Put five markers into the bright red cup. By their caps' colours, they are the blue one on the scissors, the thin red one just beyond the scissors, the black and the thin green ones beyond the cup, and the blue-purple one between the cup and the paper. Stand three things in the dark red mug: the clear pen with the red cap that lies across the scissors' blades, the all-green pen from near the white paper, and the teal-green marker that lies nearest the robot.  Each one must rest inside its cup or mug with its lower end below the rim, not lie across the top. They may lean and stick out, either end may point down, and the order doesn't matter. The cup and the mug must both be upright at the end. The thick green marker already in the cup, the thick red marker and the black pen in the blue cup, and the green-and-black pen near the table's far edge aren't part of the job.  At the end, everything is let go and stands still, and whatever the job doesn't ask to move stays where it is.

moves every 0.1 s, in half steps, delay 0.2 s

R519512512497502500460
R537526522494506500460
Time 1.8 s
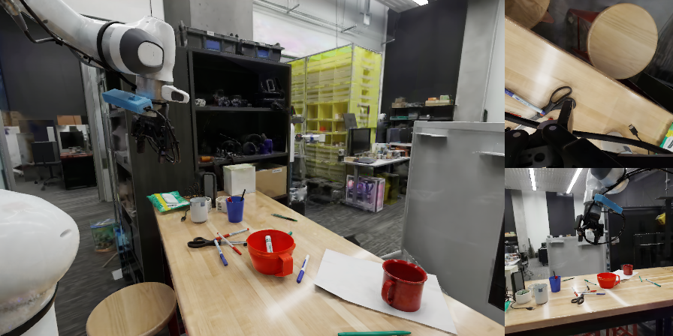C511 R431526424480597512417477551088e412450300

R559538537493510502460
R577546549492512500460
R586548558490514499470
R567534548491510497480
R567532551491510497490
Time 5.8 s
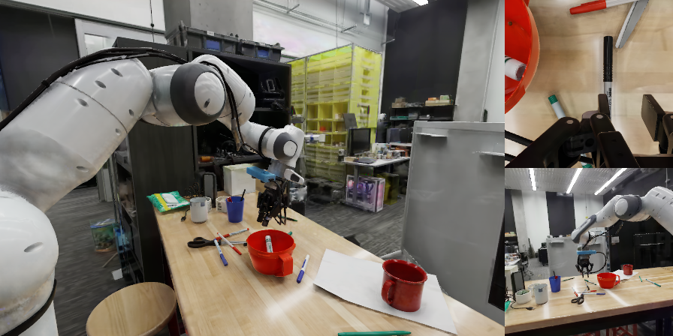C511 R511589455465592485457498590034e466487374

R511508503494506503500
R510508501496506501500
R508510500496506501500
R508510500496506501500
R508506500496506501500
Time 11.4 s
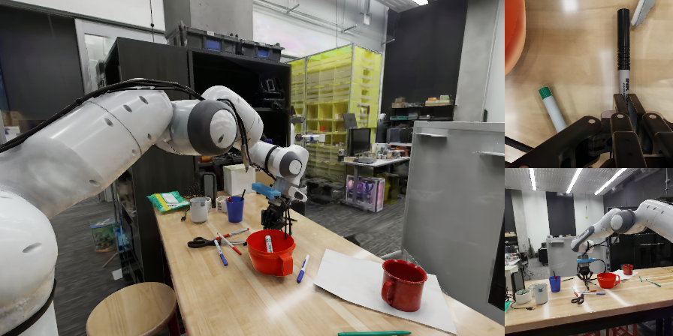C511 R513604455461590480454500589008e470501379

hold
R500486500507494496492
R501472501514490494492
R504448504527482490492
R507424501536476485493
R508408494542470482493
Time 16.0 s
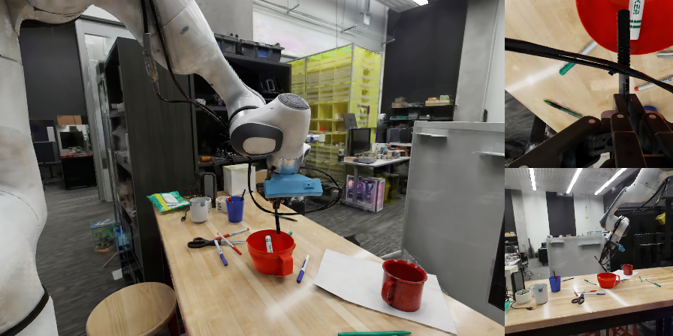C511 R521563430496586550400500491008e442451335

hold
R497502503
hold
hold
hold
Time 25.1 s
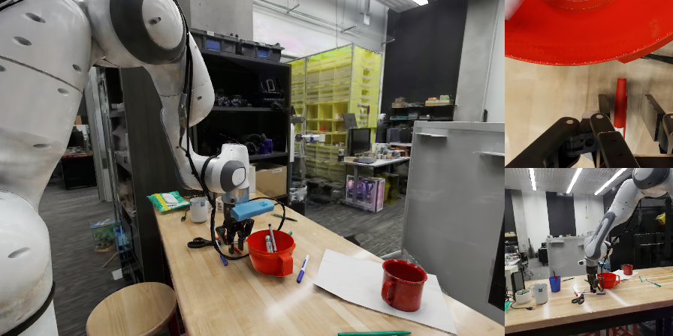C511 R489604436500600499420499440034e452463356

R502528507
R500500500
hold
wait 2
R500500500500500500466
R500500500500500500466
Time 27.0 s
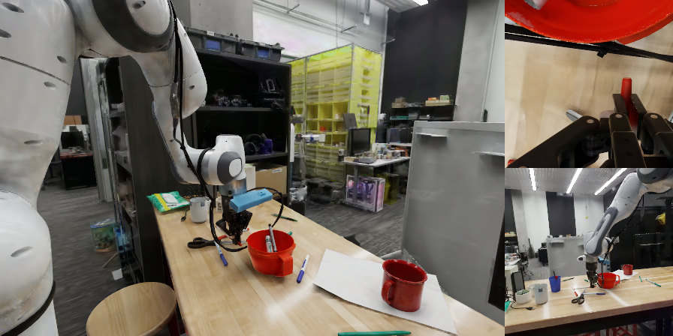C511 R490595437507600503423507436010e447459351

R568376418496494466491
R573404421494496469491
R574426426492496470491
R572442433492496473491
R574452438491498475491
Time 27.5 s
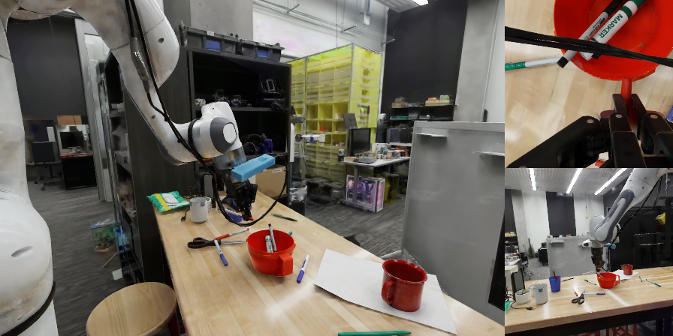C511 R501572428527596505431523431010e435450336

R575456442488498475491
R578458445488498475491
R580460446487498473491
R582462446487500473491
R585462446485500475491
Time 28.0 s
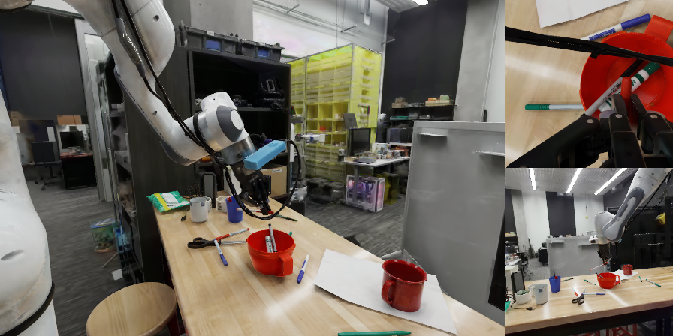C511 R515564418543591501439530426010e432449330

R587464447484500473491
R591464449483500475491
R592466453481502474491
R595468456480502475491
R598472458480502475491
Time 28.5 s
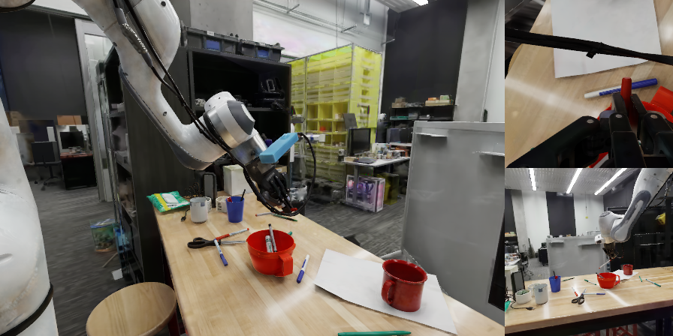C511 R530559408556583495447532421010e433449329

R601476461480502475491
R604482461478504476491
R605486463477504478491
R605488465477504478491
R608488465478506479491
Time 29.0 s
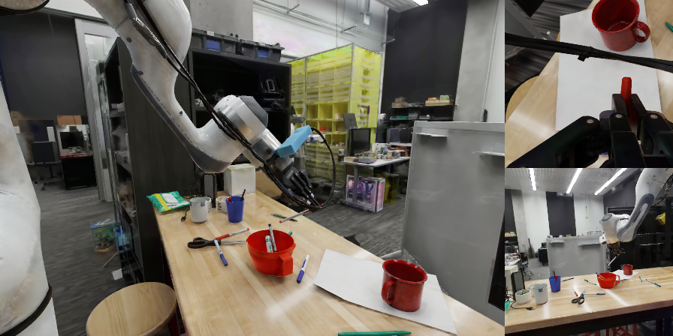C511 R545554398568572486453528416010e436449329

R610490467478506479491
R610490467477506481491
R610490467476506479491
R610492467477506481491
R611494468477506481491
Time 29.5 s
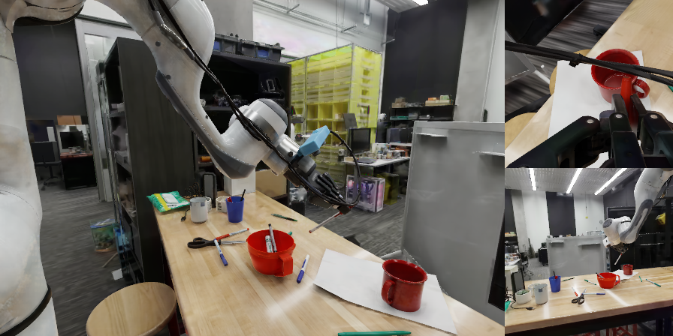C511 R561551390576561476456520413010e443451333

R611496468476506482491
R612496467477506483491
R613498469477506483491
R608500471478506485491
R600502477480506486491
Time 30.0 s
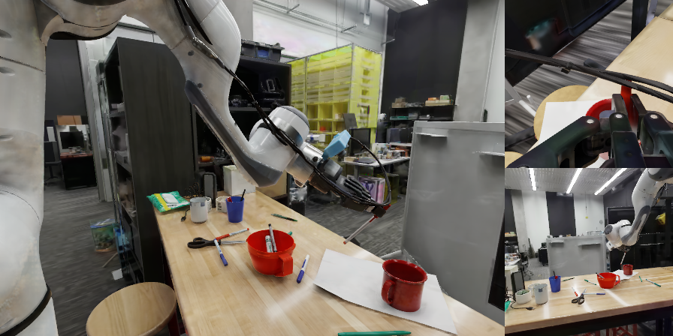C511 R576550382580550467456512411010e451454337

R589504483481506488491
R578502486484504490491
R566502489486504492491
R554500493489504495491
R547500495489504495491
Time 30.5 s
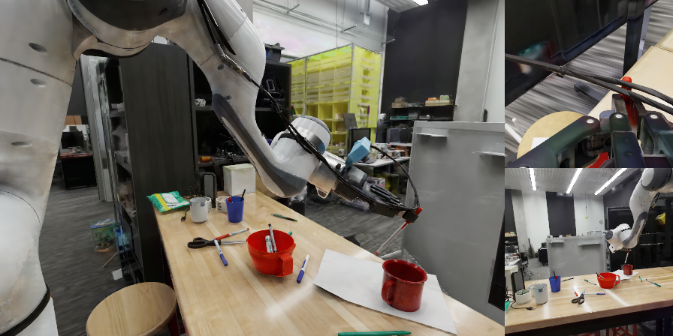C511 R592551376583540460455505411010e460460342

R540502496490502496491
R538502498490502496491
R537504496490502496491
R537504496490502496491
R535506495490502496491
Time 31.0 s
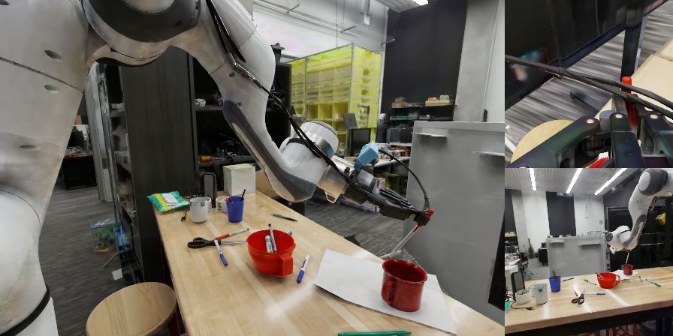C511 R596552375583537458454503411010e463463344

R531504497493502496491
R527500498493502496491
R523498500494502497491
R518496501494502497491
R517496500
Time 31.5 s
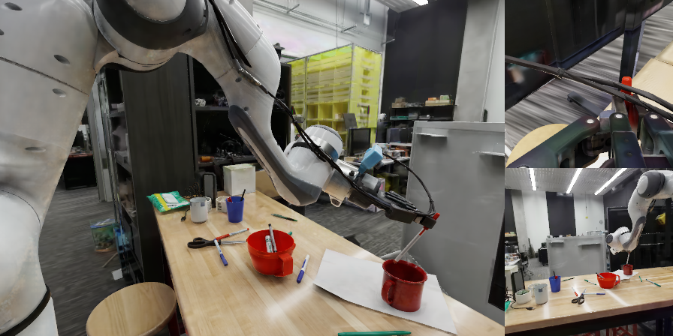C511 R599553374583536457454501411010e465464345

R517496500
R516498501
R511500503
R506500503
hold
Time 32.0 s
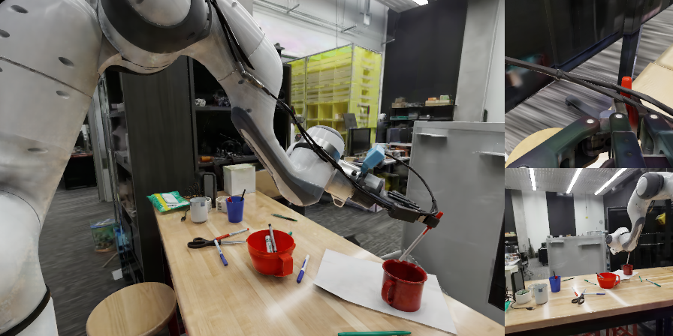C511 R601553374583534456453500412010e466465346

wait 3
R496500499
R490526502
R486554503503498500491
R482580505
R480598503
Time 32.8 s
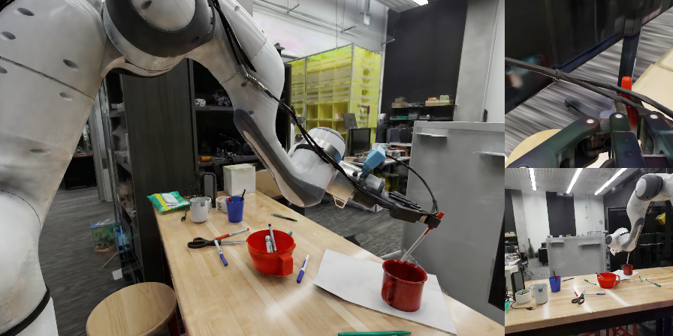C511 R602554375583533456453499412010e467467347

R482590505
R485574505506502497491
R489550506504502496491
R492530506504502496491
R494516506506502494491
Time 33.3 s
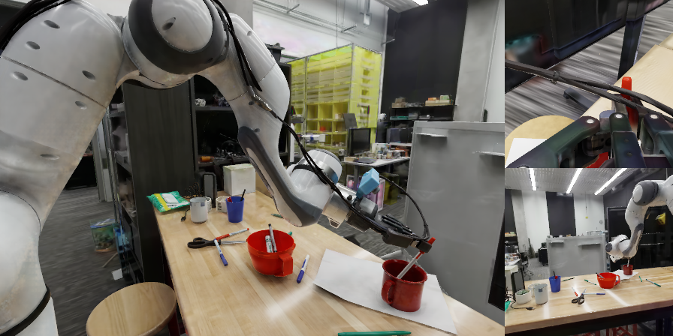C511 R599569375583535456454498411010e471471350

R496510504506502494491
R497508503506502494525
R497508503504502496525
R497504503504502496523
R499502504504502496513
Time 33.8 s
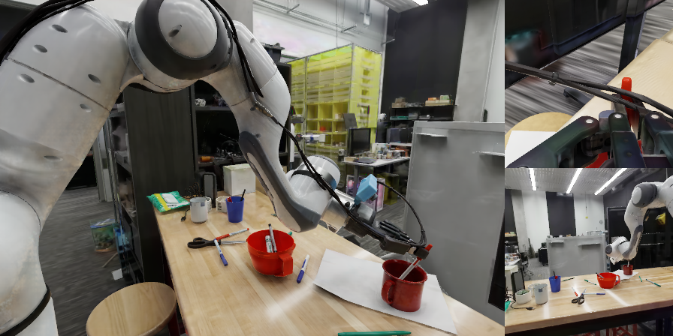C511 R598572375583535456454498411016e472472351

R480486503507498501496
R462470502510494507492
R435470490516486518492
R408474478518480528500
R405480467516480529500
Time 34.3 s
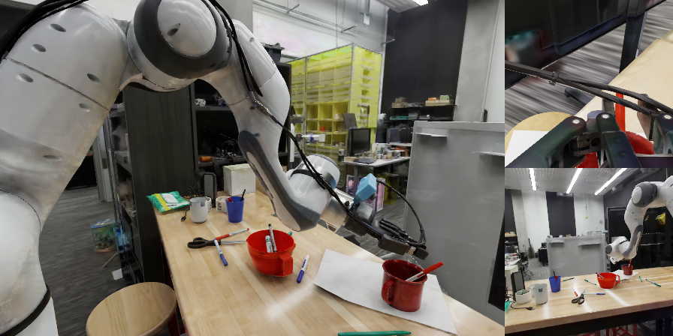C511 R598571376583536458455499411027e471471350

R397494454516480535500
R393508450516478538500
R410514458513482532500
R409524454515480534500
R406532457516478538500
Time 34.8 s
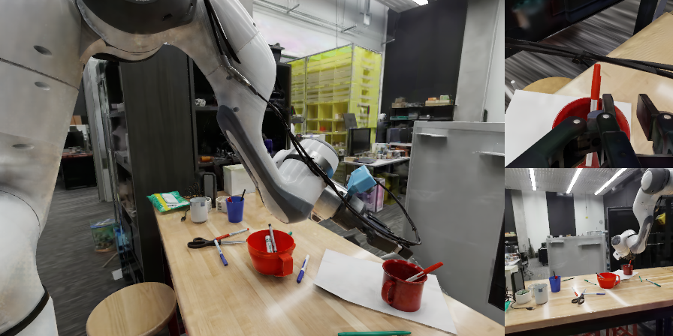C511 R585570372580552471467499406026e462461340

R422526466513482532500
R421530463513482535500
R417536465513480538500
R430528475512486531500
R429536470511484532500
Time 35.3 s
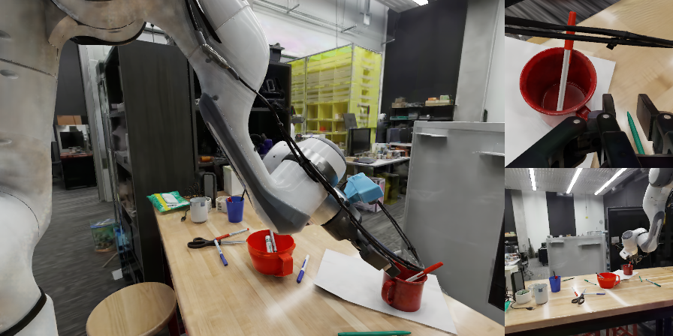C511 R574576365571568484480498402026e458457333

R426542470511482535500
R436536477512484531500
R442538477512486528500
R449536481510488524500
R453538485510488524500
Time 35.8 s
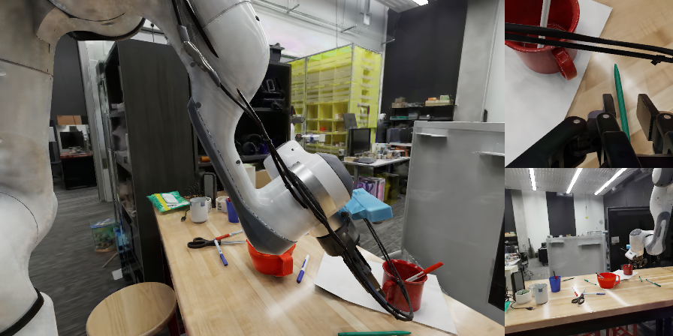C511 R564585360557582492491496400026e458456329

R457536490510490521500
R466530495510492515500
R475528501510494513500
R482524502510496510500
R486522503509496508500
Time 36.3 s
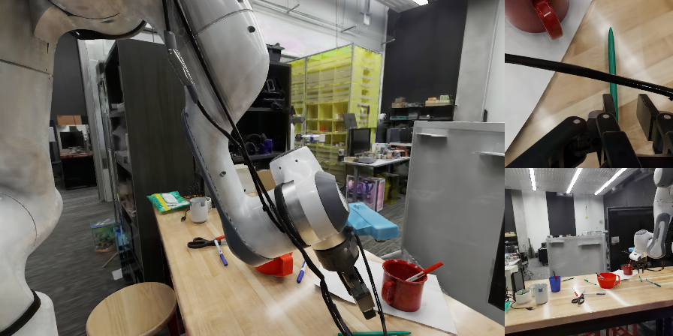C511 R558591356547588496499496400026e459456327

R487520504509498508500
R489520506510498507500
R490520504510498507500
R492516503509498505500
R493510504510500504500
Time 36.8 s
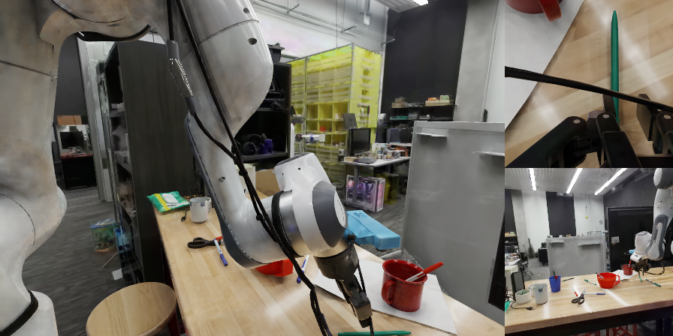C511 R557595356542590497502496400026e461457327

R494504506510502501500
R494500506510502501500
R496500504508502500500
R496500504508502500500
R494500503508502500500
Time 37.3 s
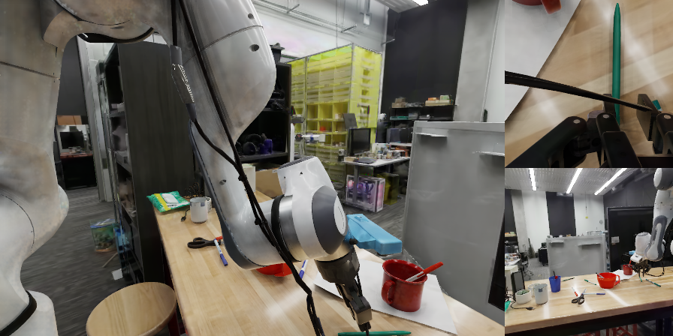C511 R556597356540591499503497400026e462458327

hold
hold
hold
hold
hold
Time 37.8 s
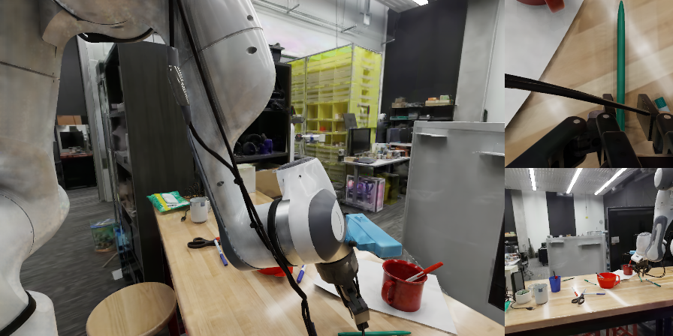C511 R555597356540592502502501400026e462458326

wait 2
R501504501
R503510500497500500500
R504514501
R506520503
R507522504
R510522504
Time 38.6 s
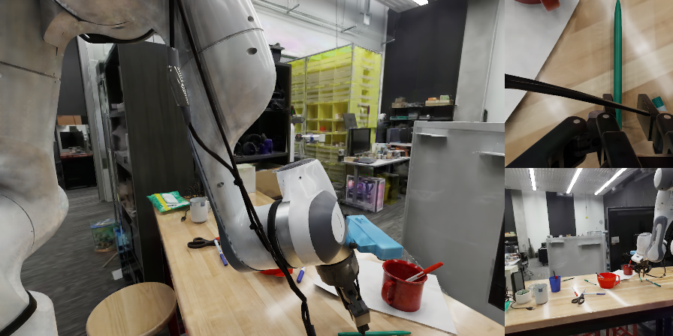C511 R555598356540592502502501400026e463458326

R513522504
R513522504
R513520507
R513520507
R511518508
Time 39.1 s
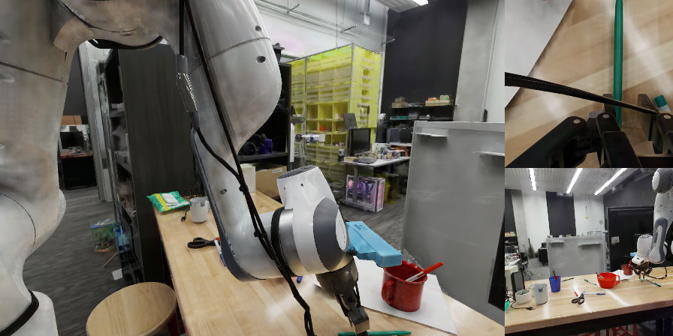C511 R555601355539592501504500400026e465460328

R513518507
R511518505
R511516505
R511516505
R511516505
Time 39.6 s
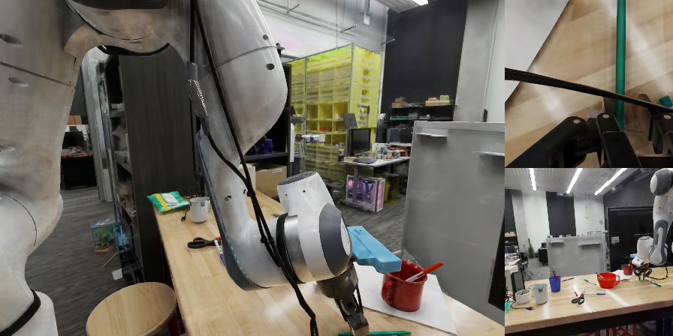C511 R555604355539592501504500400026e467461329

R510520507
R500500500500500500500
hold
hold
hold
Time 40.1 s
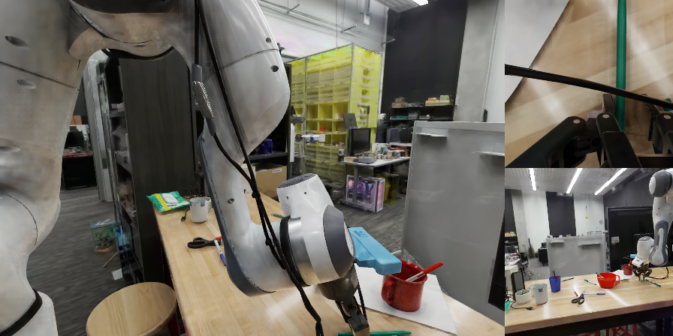C511 R555604355540592502504500400026e468462330

R500500500500500500474
R500500500500500500474
R500500500500500500478
R499500501497500500488
R499500499497500500493
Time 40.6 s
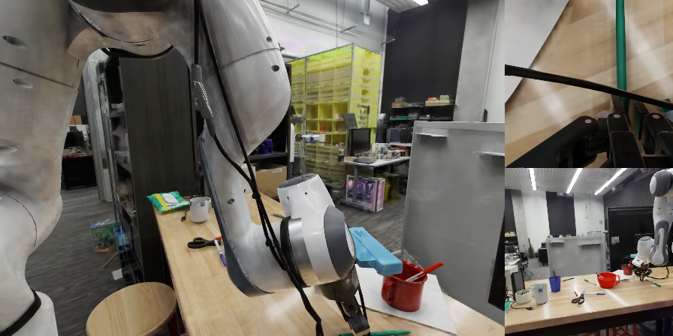C511 R555604355540592502504501400010e468462329

R500500497497500500493
R501500496497500500493
R501500496
R501500496
R501500496
R501500496
R501500496
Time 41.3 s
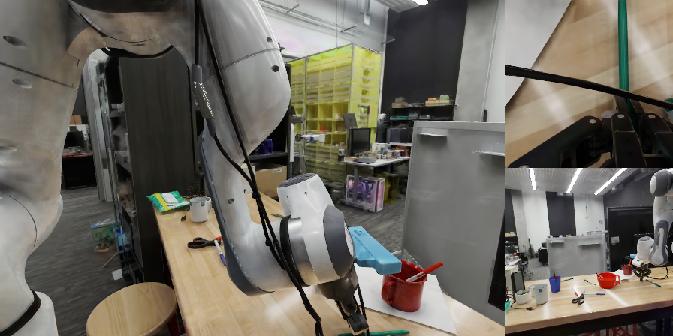C511 R555604356540592502504501400007e468462329

R501500496
hold
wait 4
R499486501501508504493
R500470503500516508493
R503448506502528516493
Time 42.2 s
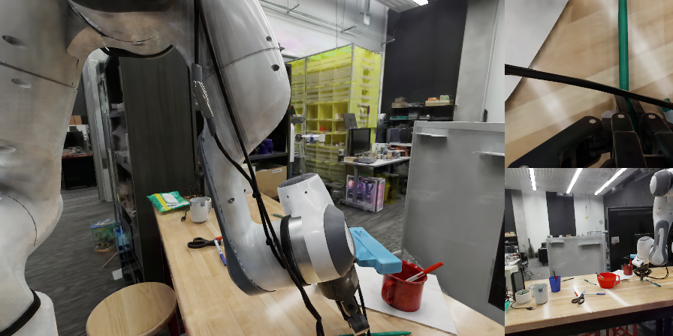C511 R555604355540592501504500400007e468462329

R502428513503534520493
R503418517506538523493
R507416521506540523493
R515422525509542522493
R519430529510544524493
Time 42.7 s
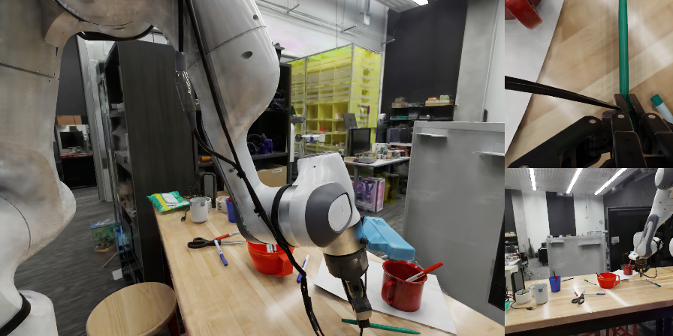C511 R557596356529596494484499401007e463458326

R523438531513544524493
R526442533515546522493
R529446536517546522493
R531450540517548522493
R535454545520550522493
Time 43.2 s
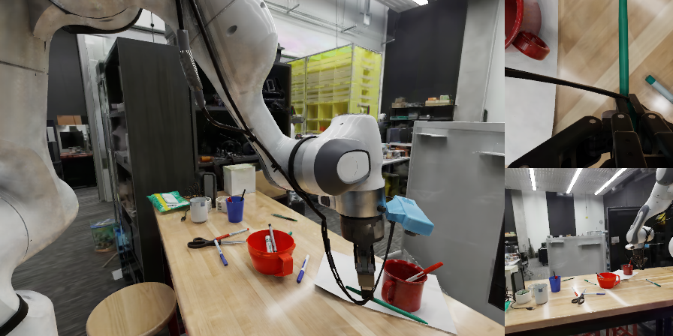C511 R559583358512599492458498409007e459456326

R538460547522552521493
R539462549523552522493
R541464550524552521493
R542464551526552519493
R542464551526552519493
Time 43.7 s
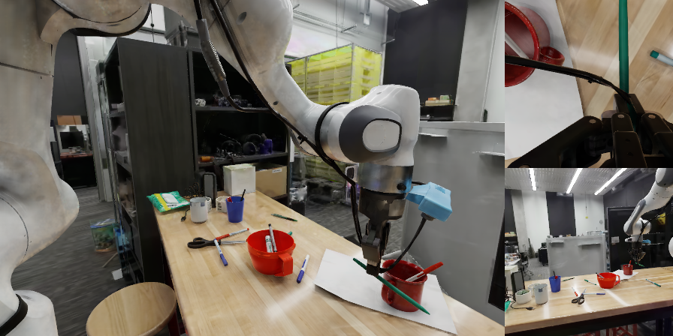C511 R563573362498600500435498424007e462457326

R542464551527552518493
R543462553527552515493
R545462551529552514493
R545462551529552514493
R545462551529552514493
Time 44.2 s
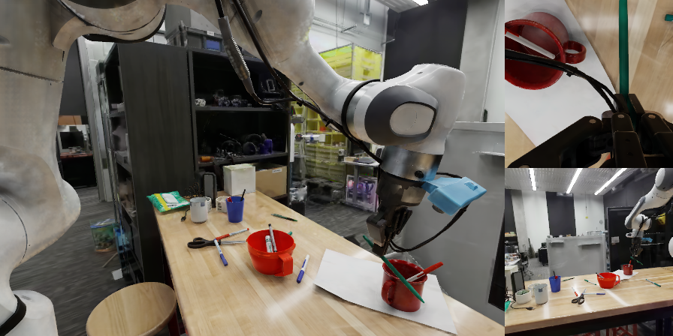C511 R567566367490599513417499444007e466460325

R545462551530550512493
R548462551531550511493
R548462551533550509493
R551462551531552508493
R555462553531552505493
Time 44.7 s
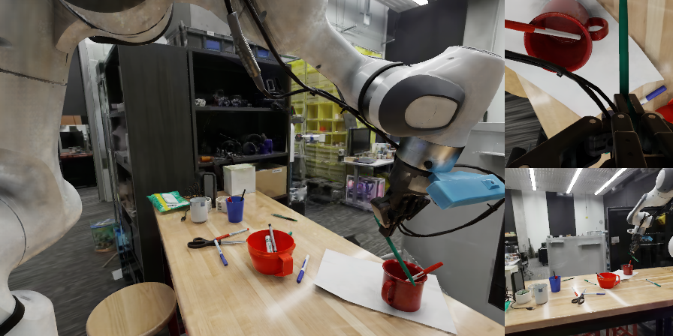C511 R573557373491594533404500473007e468461323

R561464555530554501493
R565468557531554499493
R568476557531554497493
R566484555528552497493
R552496541521540498493
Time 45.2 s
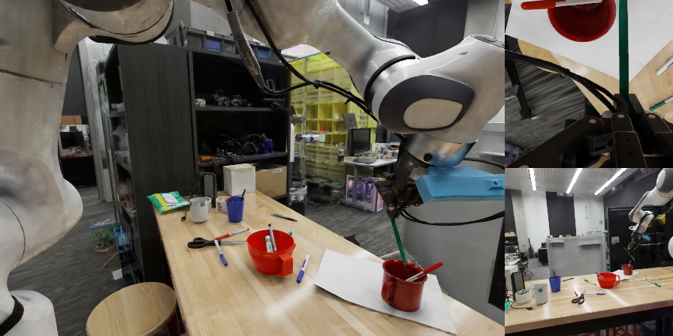C511 R581550381500586550400499501007e468461323

R543514533518536498493
R540526527517534497493
R536532523515532495493
R532532519514530497493
R529526516511524497493
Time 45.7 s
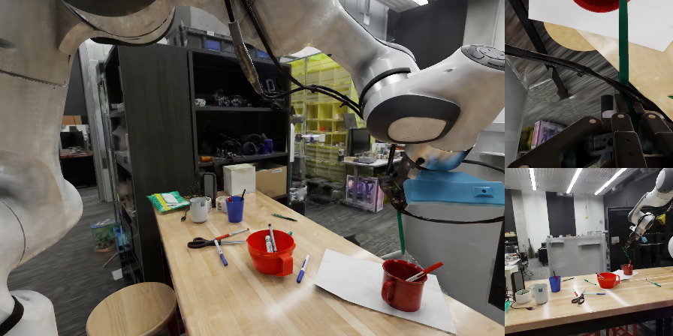C511 R588549387512580559402500521007e469462323

R523522511510522496493
R520522508510520496493
R517524505508520494493
R514526503508518494493
R514522500506514494493
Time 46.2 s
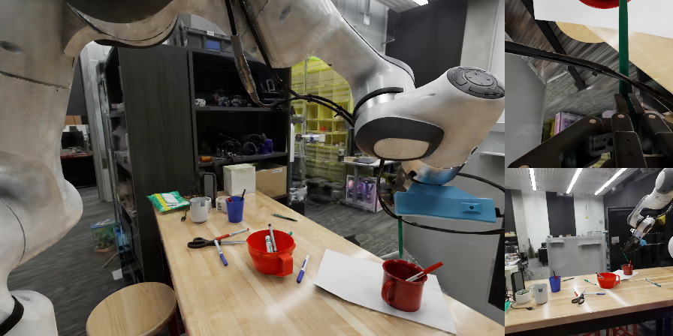C511 R590553389519576562405498531007e470462324

R513518498504510496493
R513512498501508496493
R514508500503508494493
R514508500503508494493
R514508500501506496493
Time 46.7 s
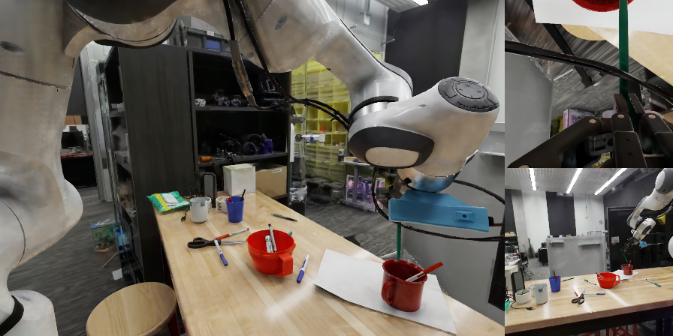C511 R590555389521575563406498535007e470462324

R511510500
R507506501
R506504503
R503500503
hold
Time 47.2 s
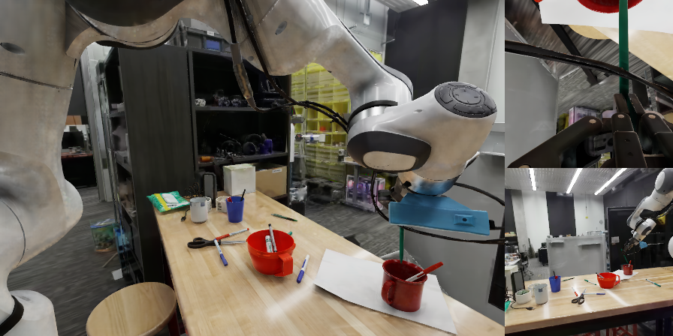C511 R592556389524574562407499537007e471463324

hold
hold
hold
hold
hold
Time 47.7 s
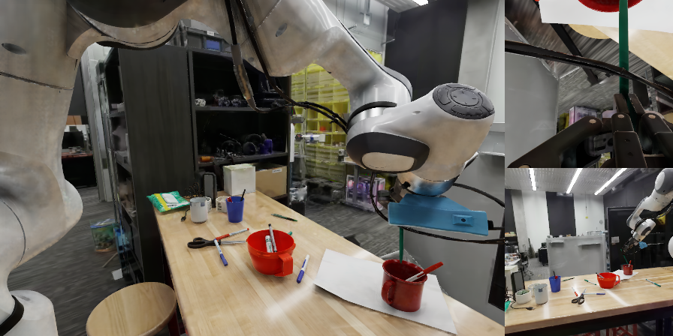C511 R592556389524574562407499537007e471463324

R500524497
R498550493501502499493
R496574490
R493590487
R491582489
R494566492
R494544494
R494528497
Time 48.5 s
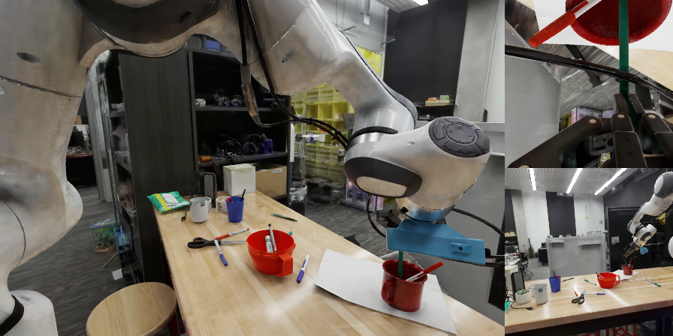C511 R591568388525574562408500538007e475466324

R496516499
R494510500
R494508500500498500527
R494508500500498500527
R494506500500498500525
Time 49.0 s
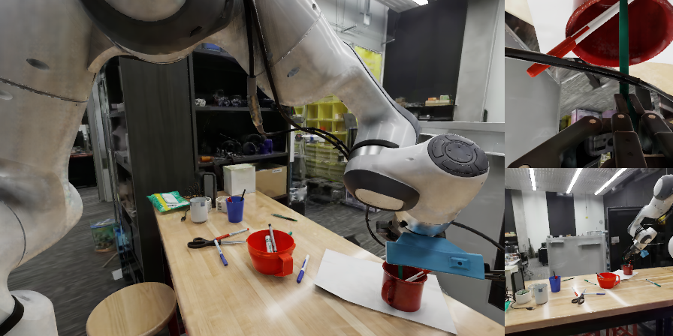C511 R591573387525574562408500538008e477468324

R494502500500500500516
R489484492494502506506
R483466481490506510500
R465452461482512522500
R448442444475516529500
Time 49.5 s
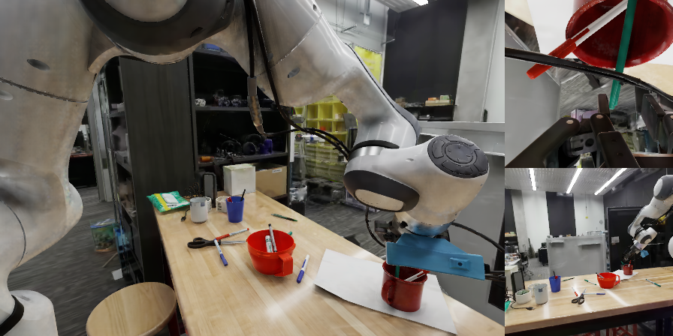C511 R591573387525574562408500538034e477467324

R442452450478514529500
R427466441475516532500
R415484432471518536500
R408504423467522540500
R405512420464524540500
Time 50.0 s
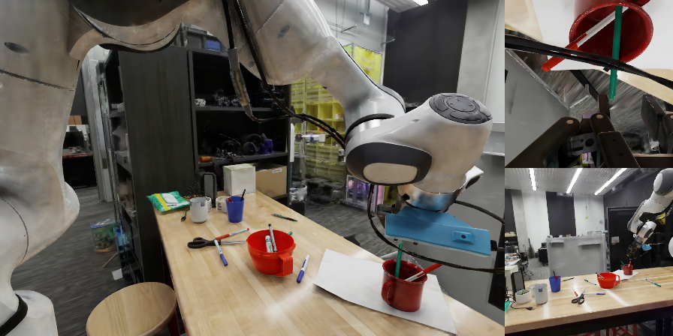C511 R588566379521584551411495546034e470463325

R408522423464526540500
R409526424463526539500
R414532428463528539500
R417536428461528538500
R419540431461530538500
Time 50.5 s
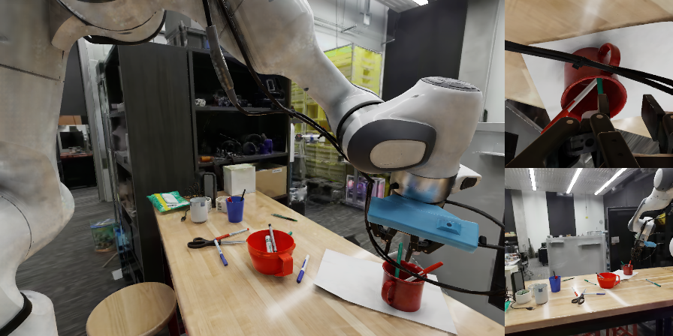C511 R576569368507595531420487558034e465459326

R422542431460530536500
R428546431458530535500
R432552432458530535500
R436562433457530533500
R442564433458528532500
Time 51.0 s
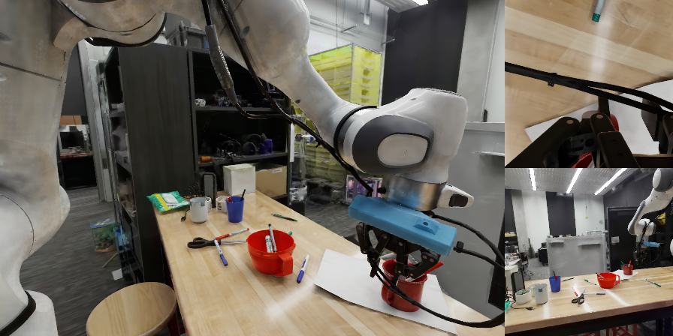C511 R566576359492599512431486571034e465459328

R459548447465522525500
R469544454469520520500
R477538458471518519500
R477536458472516518500
R479532461473514516500
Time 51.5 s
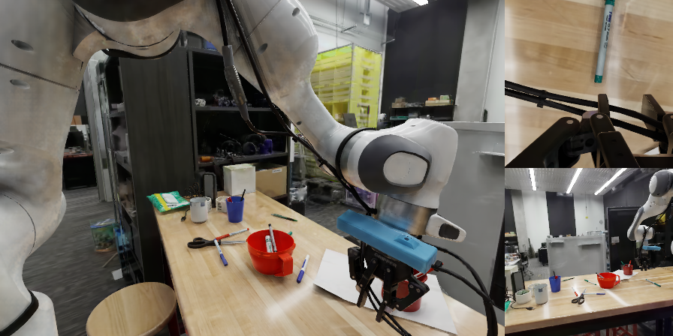C511 R556587350476597495444490582034e469463330

R482526466476514513500
R487520471478512512500
R490516473479510510500
R491514475480508509500
R492514476482508507500
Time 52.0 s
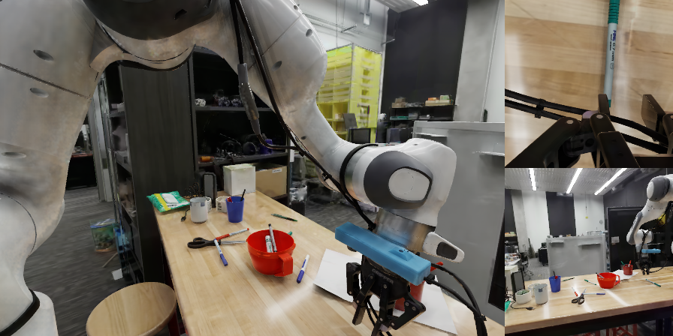C511 R553594347469594489449494586034e474466332

R492514476482508507500
R492512476482508507500
R494506477483508506500
R494500477486506506500
R494496477486506506500
